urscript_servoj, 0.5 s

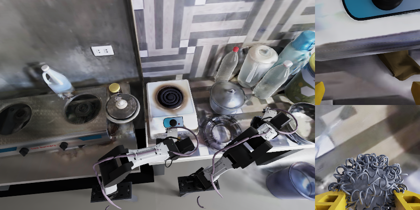R joints -62 109 73 -17 -18 -23, 272 -632 98, 55 -36 -75, -54 -84 1, 38. L joints -71 106 73 -43 -34 -59, 214 -99 87, 59 0 -81, -10 -99 -8, 93. Camera -93 -29 978, 53 -2 -85, -9 -100 -3
servoj([-1.0873, 1.9032, 1.2825, -0.2942, -0.3202, -0.4071]) # right
rq_move(151) # right
servoj([-1.2319, 1.8559, 1.2747, -0.7563, -0.5858, -1.0315]) # left
rq_move(2) # left

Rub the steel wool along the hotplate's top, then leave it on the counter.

servoj([-1.0968, 2.1504, 1.3289, -0.1031, -0.3099, -0.3773]) # right
rq_move(179) # right
servoj([-1.2763, 2.0945, 1.6540, -1.0813, -0.5800, -1.4639]) # left
rq_move(0) # left
